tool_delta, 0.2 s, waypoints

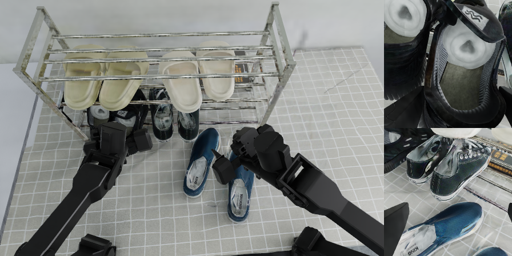R 95 625 285, -53 52 67, 79 0 62, 86. L -216 714 347, -9 64 76, 97 -11 21, 61. Camera 864, 0 88 47, 100 0 0

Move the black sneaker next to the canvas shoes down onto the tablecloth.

R499500500500499500501 L497499493500501499460
